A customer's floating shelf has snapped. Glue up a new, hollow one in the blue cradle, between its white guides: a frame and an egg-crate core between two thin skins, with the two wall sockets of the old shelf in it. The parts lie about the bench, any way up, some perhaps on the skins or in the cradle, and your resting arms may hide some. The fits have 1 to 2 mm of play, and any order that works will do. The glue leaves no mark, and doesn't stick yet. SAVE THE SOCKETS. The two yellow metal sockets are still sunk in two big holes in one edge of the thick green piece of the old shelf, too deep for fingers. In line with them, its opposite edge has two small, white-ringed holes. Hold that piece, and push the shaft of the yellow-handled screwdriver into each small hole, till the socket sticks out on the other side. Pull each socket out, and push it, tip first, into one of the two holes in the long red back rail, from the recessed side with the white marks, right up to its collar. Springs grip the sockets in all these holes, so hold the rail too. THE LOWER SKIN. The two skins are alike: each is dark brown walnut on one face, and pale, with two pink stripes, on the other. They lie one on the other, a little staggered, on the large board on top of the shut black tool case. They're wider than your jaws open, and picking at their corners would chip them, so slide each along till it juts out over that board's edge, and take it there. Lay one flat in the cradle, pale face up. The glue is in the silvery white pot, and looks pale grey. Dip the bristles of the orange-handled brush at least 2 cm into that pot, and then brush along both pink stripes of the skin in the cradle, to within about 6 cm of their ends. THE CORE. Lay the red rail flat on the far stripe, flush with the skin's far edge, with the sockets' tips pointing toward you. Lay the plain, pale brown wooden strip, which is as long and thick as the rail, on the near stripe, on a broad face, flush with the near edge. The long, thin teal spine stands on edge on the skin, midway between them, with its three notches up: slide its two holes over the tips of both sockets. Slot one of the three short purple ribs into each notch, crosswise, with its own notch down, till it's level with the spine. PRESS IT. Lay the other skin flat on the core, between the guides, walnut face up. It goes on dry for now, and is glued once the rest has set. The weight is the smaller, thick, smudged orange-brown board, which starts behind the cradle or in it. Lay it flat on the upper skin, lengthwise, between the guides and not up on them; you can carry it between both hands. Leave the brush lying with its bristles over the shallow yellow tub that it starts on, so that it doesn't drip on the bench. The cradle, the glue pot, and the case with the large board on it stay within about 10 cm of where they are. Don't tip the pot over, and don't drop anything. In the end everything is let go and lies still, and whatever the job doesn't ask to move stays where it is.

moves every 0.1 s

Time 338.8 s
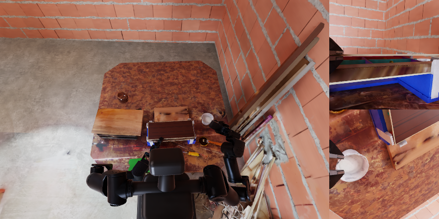C560 R586790384472569567544447573017e600781267 L494802361545511589501599487004e397775288

L501500499500500500509
L500500499500500500506
hold
hold
